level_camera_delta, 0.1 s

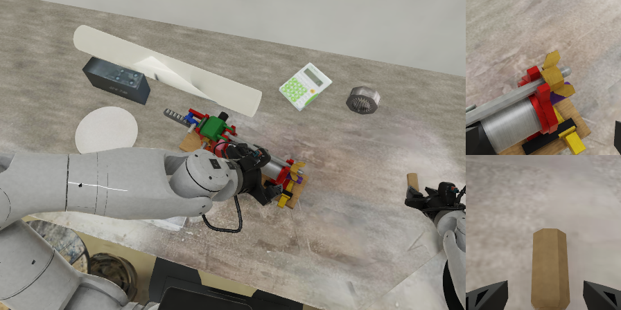R 545 913 267, 7 71 70, 100 -1 -9, 46. L 82 719 259, 57 74 35, 53 -1 -85, 89. Camera 965, 0 92 39, 100 0 0

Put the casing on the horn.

R505517517501502501501 L500500500500500500501
